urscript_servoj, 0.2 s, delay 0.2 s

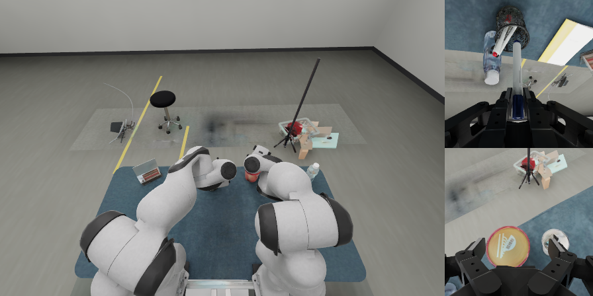R joints -43 -10 44 -145 -71 170 56, 546 -213 251, 62 -25 -74, -47 -88 -9, 85. L joints 10 -19 -39 -147 43 150 55, 475 56 286, 59 27 -76, -30 95 10, 15. Camera -125 -25 1141, 65 3 -76, 3 -100 -1
servoj([-0.7480, -0.1796, 0.7728, -2.5378, -1.2305, 2.9656, 0.9732]) # right
rq_move(0) # right
servoj([0.1693, -0.3261, -0.6831, -2.5598, 0.7528, 2.6097, 0.9549]) # left
rq_move(211) # left

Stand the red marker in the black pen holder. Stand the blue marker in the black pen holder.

servoj([-0.7465, -0.1686, 0.7585, -2.5378, -1.2162, 2.9931, 0.9304]) # right
servoj([0.1898, -0.3197, -0.7008, -2.5588, 0.7623, 2.6218, 0.9404]) # left
rq_move(255) # left
